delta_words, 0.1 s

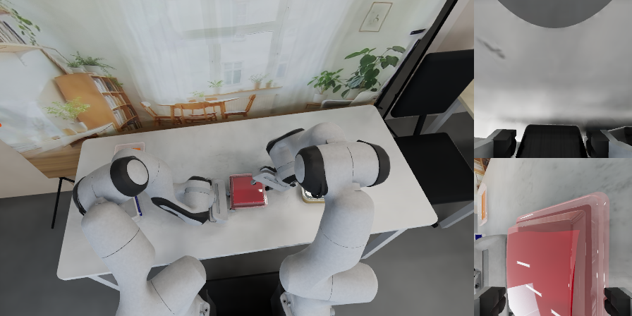R 81 1111 587, -71 70 -4, 70 71 4, 78. L -48 1165 532, 83 55 9, -11 1 99, 56. Camera 1182, -2 83 55, 100 2 0

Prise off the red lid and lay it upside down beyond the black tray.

R left 2 up 10 near 2 cw 1 tipleft 5 close 1 L right 0 tipaway 0 close 41
